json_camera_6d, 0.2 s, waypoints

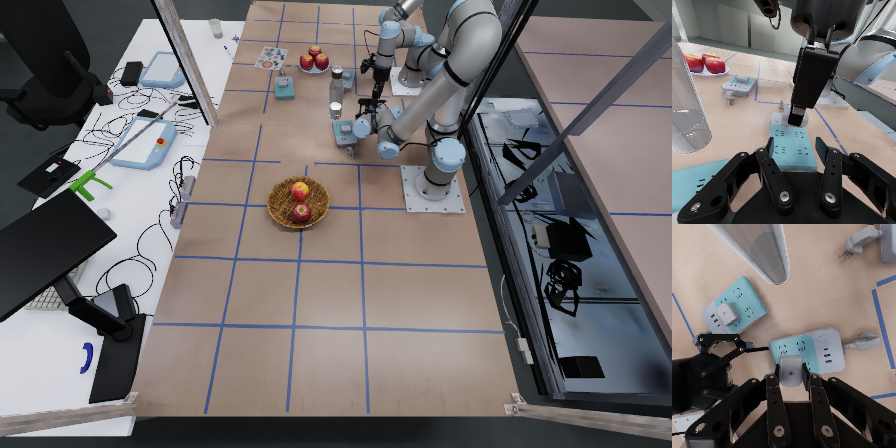R 191 -581 1380, -8 63 77, 36 -70 62, 36. L 182 -530 1377, 27 -52 81, 96 9 -26, 68. Camera 1024, 4 -49 -87
{"right": {"position": [0.191, -0.581, 1.380], "rotation": [-0.931, -0.322, 0.170, 0.355, -0.703, 0.616], "gripper": 0.036}, "left": {"position": [0.182, -0.530, 1.377], "rotation": [-0.062, -0.848, -0.526, 0.961, 0.092, -0.262], "gripper": 0.068}}

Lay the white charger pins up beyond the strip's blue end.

{"right": {"position": [0.182, -0.578, 1.342], "rotation": [-0.786, -0.385, 0.484, 0.617, -0.443, 0.650], "gripper": 0.000}, "left": {"position": [0.165, -0.530, 1.326], "rotation": [-0.405, -0.709, -0.578, 0.838, -0.035, -0.545], "gripper": 0.068}}
